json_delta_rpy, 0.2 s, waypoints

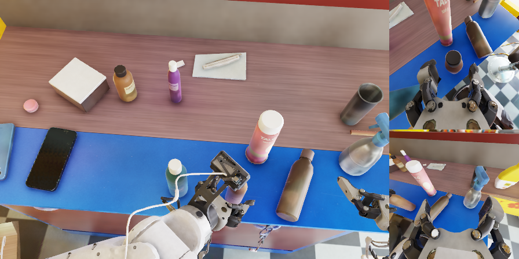R 460 -346 178, 93 27 -26, 27 -96 -1, 120. L 423 -95 99, 63 -53 -57, -64 -77 1, 71. Camera 222 -26 781, 44 4 -90, 8 -100 0

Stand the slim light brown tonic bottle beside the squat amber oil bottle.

{"left": {"position": {"x": 11.2, "y": -9.1, "z": -9.7}, "rotation": {"roll": 0.1, "pitch": 0.0, "yaw": 0.0}, "grip": 0.43}}
